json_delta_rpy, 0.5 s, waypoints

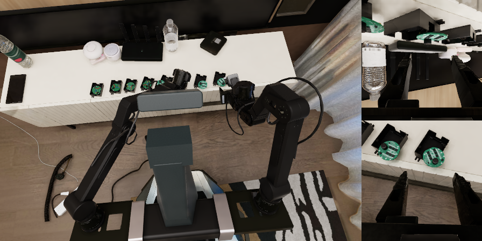R 422 -254 247, 79 15 -59, 18 -98 0, 54. L 496 38 211, 68 37 -63, -49 87 -1, 53. Camera 33 -22 1073, 30 -1 -95, -9 -100 -1

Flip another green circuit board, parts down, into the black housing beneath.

{"right": {"rotation": {"roll": 0.0, "pitch": -0.1, "yaw": 0.0}, "grip": 0.56}, "left": {"position": {"x": 10.3, "y": 8.5, "z": -36.0}, "rotation": {"roll": 0.2, "pitch": 0.0, "yaw": 0.1}}}
